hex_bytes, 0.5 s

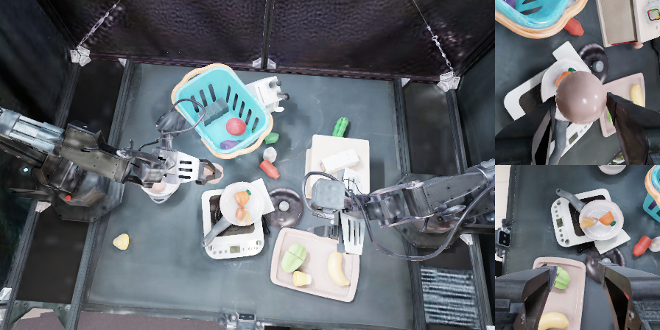R 142 671 131, -59 80 4, 12 3 99, 42. L -75 735 243, 66 72 21, 75 -61 -26, 46. Camera 923, 2 94 34, 100 -2 0

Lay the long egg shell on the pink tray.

94EA00749820AE17C9276833B7A89660C7725DDFE9
